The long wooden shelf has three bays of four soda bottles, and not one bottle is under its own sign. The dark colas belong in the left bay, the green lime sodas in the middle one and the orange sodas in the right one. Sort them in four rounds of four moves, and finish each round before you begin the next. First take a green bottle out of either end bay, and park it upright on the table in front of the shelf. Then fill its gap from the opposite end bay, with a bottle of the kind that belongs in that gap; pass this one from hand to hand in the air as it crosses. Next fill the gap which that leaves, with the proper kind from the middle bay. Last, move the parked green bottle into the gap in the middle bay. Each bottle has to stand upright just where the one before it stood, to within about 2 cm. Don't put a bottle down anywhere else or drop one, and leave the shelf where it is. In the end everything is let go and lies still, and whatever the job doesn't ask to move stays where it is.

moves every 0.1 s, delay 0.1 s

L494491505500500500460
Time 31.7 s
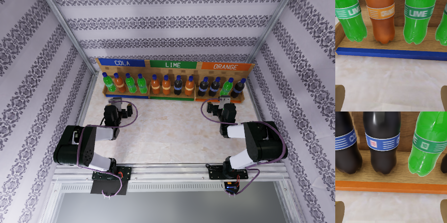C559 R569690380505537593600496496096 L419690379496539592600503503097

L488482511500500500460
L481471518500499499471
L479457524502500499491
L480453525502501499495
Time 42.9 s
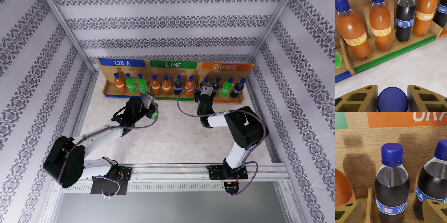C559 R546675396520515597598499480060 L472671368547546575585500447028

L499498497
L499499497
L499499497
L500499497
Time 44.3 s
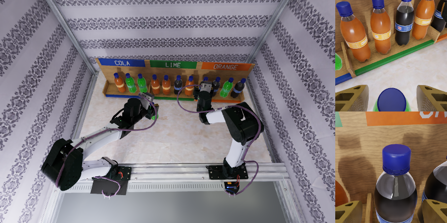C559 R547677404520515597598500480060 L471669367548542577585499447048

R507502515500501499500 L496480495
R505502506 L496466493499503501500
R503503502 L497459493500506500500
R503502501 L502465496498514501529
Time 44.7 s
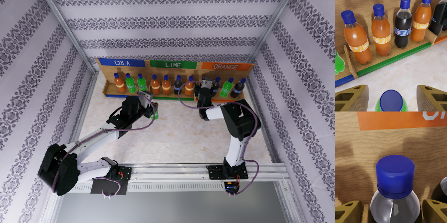C559 R548677408521514597598500479060 L472657366552540576583498444054

R503502501 L505475499497521504529
R503502501 L511483505496526505515
R503502501 L519490507496530505500
R502502500 L525499509495532505500
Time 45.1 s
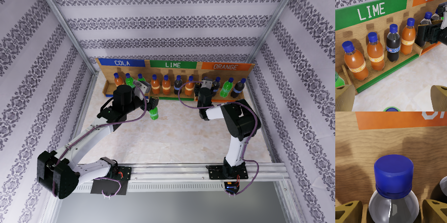C559 R549677408521515597598500479060 L473646369563539567573499431076

L526502509496533505500
R500500500499499499460 L526503507497533504500
R500500500499499499460 L525502506497533503500
R500500500499500500460 L523506503497533502500
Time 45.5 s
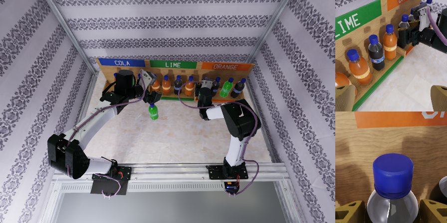C559 R549677408521515597598498479054 L482643374579542546550499414076

R500500500500500500460 L520509501497533502500
R500487502504500502460 L517513498496533502500
R499474504509500504490 L516515496496532502500
R499461500509500504490 L513517494495524501500
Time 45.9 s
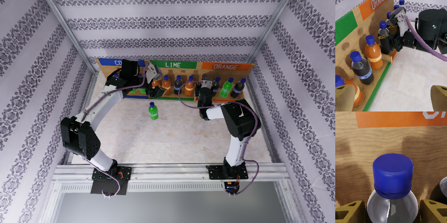C559 R549677408521515597598498479054 L489641377588543522523502403076

R499448495509500503490 L511520492495515501500
R498443482509500504490 L509520492494509501500
R497438470510501504490 L511518495495506500500
R495444459512497505490 L512518498495505500500
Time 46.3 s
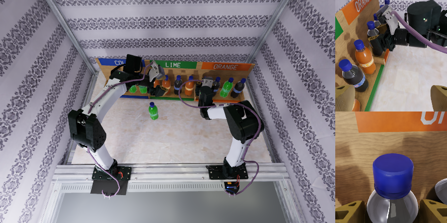C559 R550671405520516597598497480054 L491642377589543514515502401076

R492458453510493504490 L513519498495505500500
R486469453509486503490 L513518500495504500500
R478471457509480503490 L512517502496503500500
R465468465511474504490 L509515503496503499500
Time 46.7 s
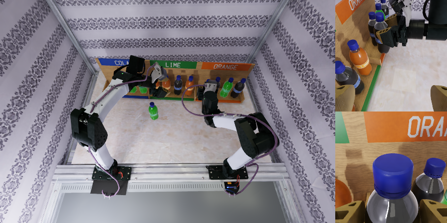C559 R548668391511517598599497489054 L494644375589544511512500401076

R454465471512471504490 L507513504497502499500
R447466479512469504490 L505512505497501499500
R444468482511469504490 L505512504496501500500
R446469484511469504490 L504513504496501500500
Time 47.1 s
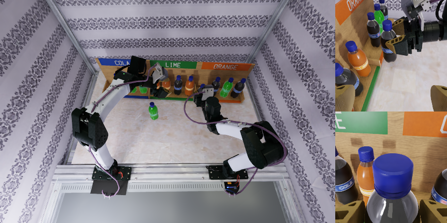C559 R536668386485518597599498516054 L495644376589544511512501401076

R448469485510469504490 L504513503496502500500
R452470486510468504490 L504511503497502500500
R453470487510468504490 L503505501
R456469490510468504490 L502498499
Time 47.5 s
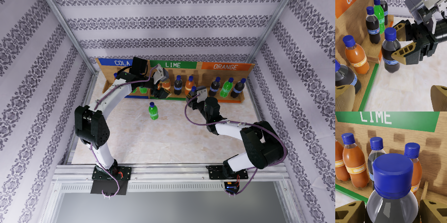C559 R523669382457520588590500544054 L495649377589545509512497401076

R460469493510468504490 L501494498
R466469494510468504490 L501496498
R469470493509468504490 L500498498
R475470493510476504490
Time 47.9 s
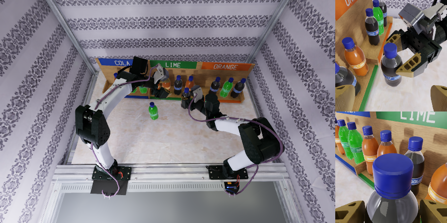C559 R515669381434521572574503567054 L496648377589544508511497401076

R476471492509476504490
R478473492509476504490
R482473495509479504490
R484474494509479504490
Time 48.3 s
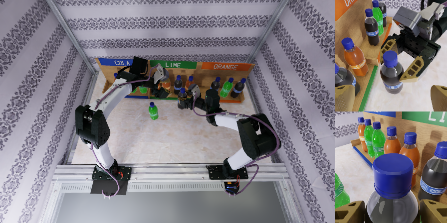C559 R510669380421521557559505580054 L496648377589544508510497401076

R484475492509477504490
R485476493508478504490
R485477493508475503490
R485479491507473503490
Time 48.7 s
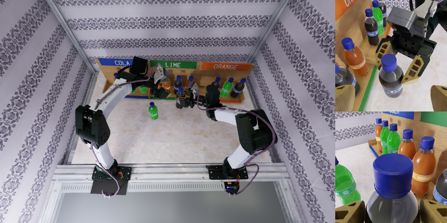C559 R507668379411520542544506590054 L496648377589544508510497401076

R487480491507478503490
R491483490507485503490
R493485490506490503490
R495485493506493503490
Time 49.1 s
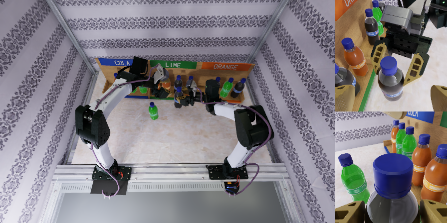C559 R505666379406518529530506595054 L496648377589544508510497401076

R495485496506495503490
R496484497506496503490
R497485499506497502490
R497486500506498502490
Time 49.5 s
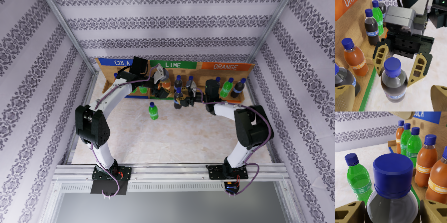C559 R504666377405517526527506596054 L496648377589544508510497401076

R498488500506499502490
R499491500504499501490
R499494499503500501490
R499496499
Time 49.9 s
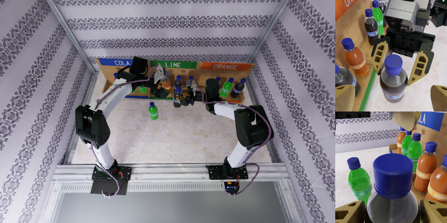C559 R504664378404515525526503597054 L496648377589544508510497401076

R500497500
R500498499
hold
hold
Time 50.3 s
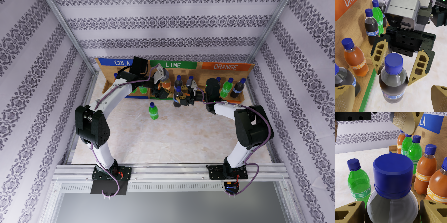C559 R504663378404514525526501597054 L496648377589544508510497401076

L513504502499498500500
L526508505499496500500
L535512507499496500500
L538516512500495500500
L528519515499496500472
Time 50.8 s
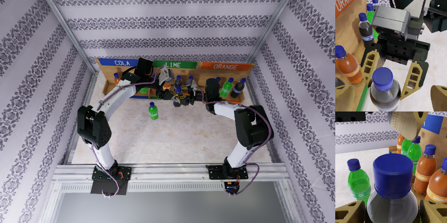C559 R504663378404514525526501597054 L505647373590544506508498400076

L519519517499497500472
L510513517500496500485
R501501501 L508509512
R501502501 L507505511
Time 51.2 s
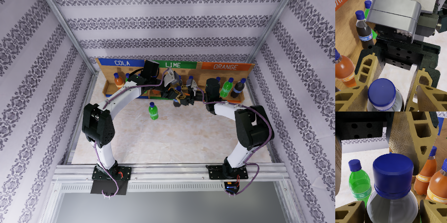C559 R504662377404514525525501597054 L508651374589545507509497400049

R500502501 L506505512
R500502501 L506505512
R501502501 L506505512
R501502501 L505504511
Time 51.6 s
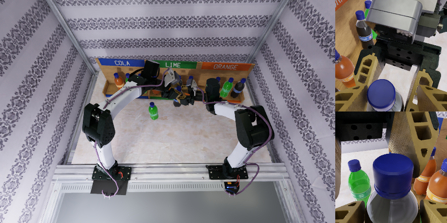C559 R504662378404514526526501596054 L508652375589545507509496401049

L504502509
L502497506501499499460
L501496503502500499460
L500497501501500499471
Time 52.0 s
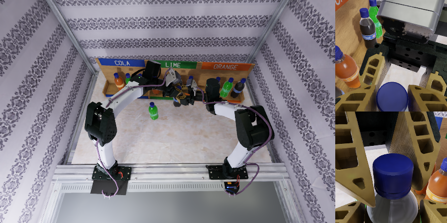C559 R504662378404514526526501597054 L509653377589545509512497401028

L501497499501501499473
R500505500498500499490 L501493500502501498473
R500509500497500499490 L502488500503502497473
R501513500495501498527 L503483500505502496490
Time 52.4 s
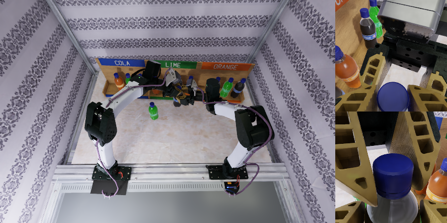C559 R504662378404514526526501597054 L509653377589545509512497401029

R501518499493501497527 L504477500506503494490
R503518499492501497523 L504476500507503494490
R504518498492501497500 L504477500506503494490
R512517496492501497500 L493480504506503495490
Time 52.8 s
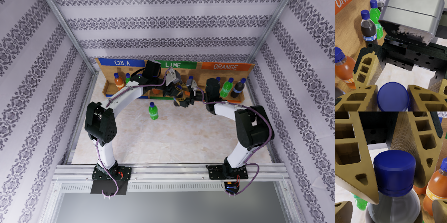C559 R504662378404514526526501596080 L510652378589544510512498401029

R519515493492500497500 L483481508505503495490
R528515491492500497500 L472483513505502495490
R532514488492499498500 L461485518504501496490
R528515486492499498500 L455488519504499497490
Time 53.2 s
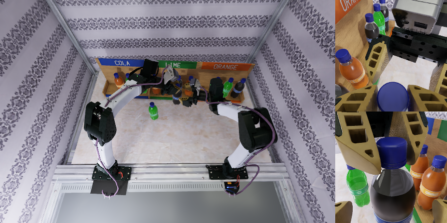C559 R511661378406515530531500595080 L504651382590542512514499401029

R523515485491499498500 L455489515503498498490
R511514489490501498500 L457490509502497498490
R503512493490503497500 L458489504502495498490
R492513498489506497500 L456489500502493497490
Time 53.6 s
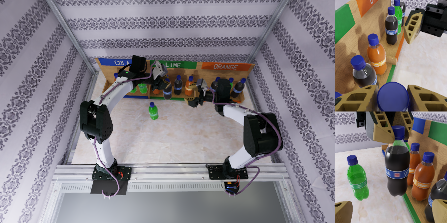C559 R516658376407515534534499594080 L489652391588543521524499403029

R486515504488510496500 L453488497502491497490
R478517508487513496500 L452479497505488496490
R475517511487516495500 L452470499509485496490
R475515515488519495500 L452468500510482496490
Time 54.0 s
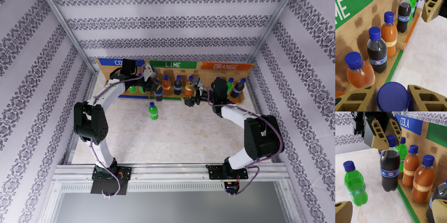C559 R510658377410518540541502591080 L477656391584545529535495406029

R477511519489521495500 L452470502510480497490
R478507522490522495500 L451473504509478497490
R478504524491523494500 L450476505508477498490
R478506525491524494468 L448477506508475498490
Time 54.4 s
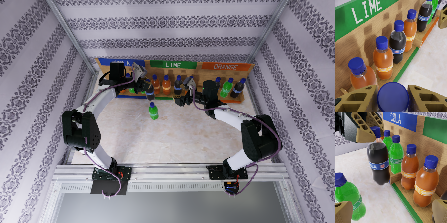C559 R500656380418521552555505584080 L463654393577544547554496416029

R479512524490524493468 L448476506509474498490
R480518524489525492484 L448476506509474498490
R481525525488525491500 L448475506510473499490
R483530525487526490500 L447474506510473499490
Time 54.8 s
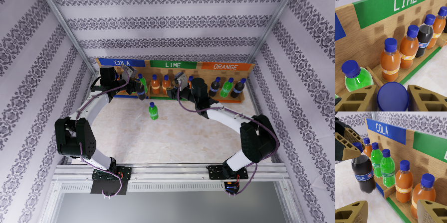C559 R490650384429522567569505572048 L449655395563545564573496432029

R485532523487525490500 L446474506510472499490
R487530522488525489500 L444474506510473499490
R488530520489524489500 L444474506510472500490
R490531518489524489500 L443475505510473500490
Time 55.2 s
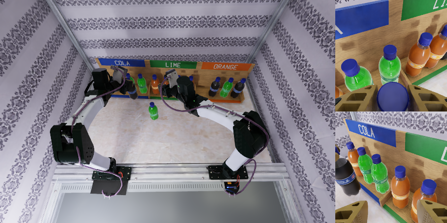C559 R483649389444528578582506557048 L435655397544545578588496452029

R491533517489523489500 L444474504511473501490
R493535517489522489500 L443474503511475501490
R494536517489521488500 L443473502511475501490
R496537516489520488500 L443472502511477502490
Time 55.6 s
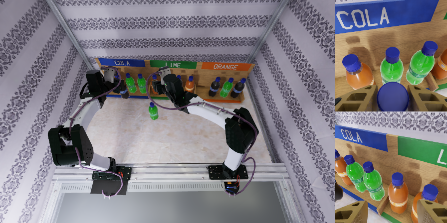C559 R478648393460532586591507541048 L421656399525546585596497474029

R497538514490518488500 L443472501511478502490
R499539513490517488500 L444472502511480502490
R499540512491515488500 L444473504511481503490
R499540511491512489500 L449474513511484503490
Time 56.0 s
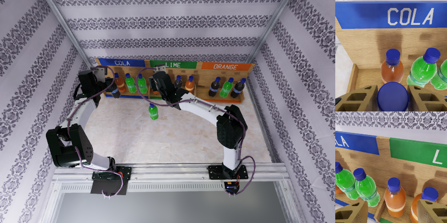C559 R476649397473535590596506527048 L406655400509545589600497492029

R500540510492509489500 L453475523511486503490
R500540510492506490500 L463474536510488503490
R499539510493504490500 L472471542511490503490
R498538510493503491500 L481467545512493504490
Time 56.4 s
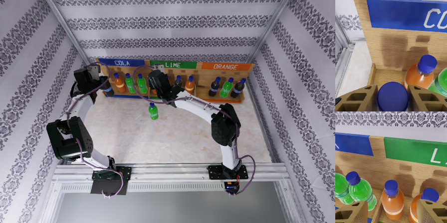C559 R475650400478537590597505522048 L396658408500547588600497502029

R499538510494503491500 L488467545512495504490
R499538510494502491500 L492476541512496504490
R500537510494502491500 L497485536511497503490
R500536511494502491500 L498496524510497503490
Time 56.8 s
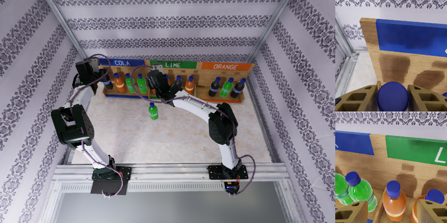C559 R473652401478538590597505522048 L394659420497545589600498505029

R500535511494502491500 L495499516510497503490
R502535510494502491500 L493491510511497503490
R503536509494502491500 L493489505509497503490
R504537508494502491500 L494493501506497503490
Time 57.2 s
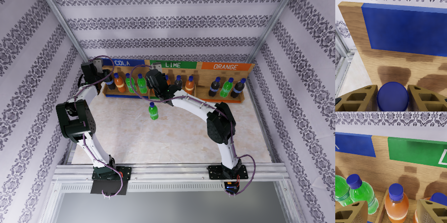C559 R472652402478537590597505522048 L395664424497544590600497505029

R504537509494502491500 L494499499504497502490
R504537509494502491500 L495502498503497502490
R504536509494502491500 L495503498502497502490
R503535509494502491500 L495501498502498502490
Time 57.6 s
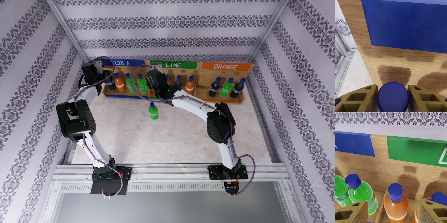C559 R473652402478537590598505521048 L395667423496546589600497506029

R503534508494502491500 L495500498502498502490
R503535508494502491500 L496501497502498502490
R503536507494502491500 L496502497
R504534506494502491500 L496501497501498502490
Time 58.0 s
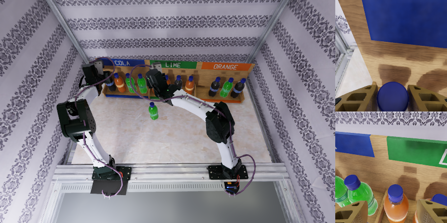C559 R472655404479539590598504521048 L395668423496547588600497506029

R504525503495501493500 L496498498502498502490
R503510501498501496500 L496497499503498502490
R502497501 L496497499503498502490
R500493501 L496497499503498502490
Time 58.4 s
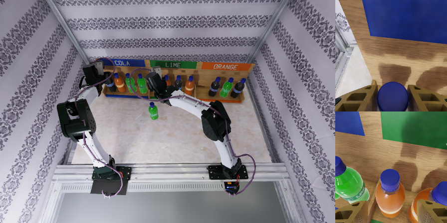C559 R473662404483545588598499520048 L395668423496547588600497506029

R500495501 L496497499502498502490
R500497500 L496497499
R500498500 L497497498
R500498500 L497497498
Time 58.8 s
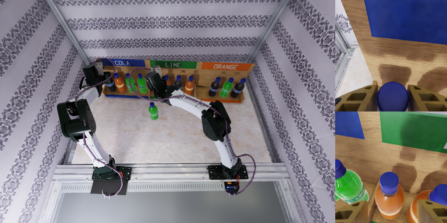C559 R474662404483544588598498520048 L394668423495546589600498507029

L498497498
L498497498
L499497498
L499498498
L499497498
L499498498
L499498498
L499498498
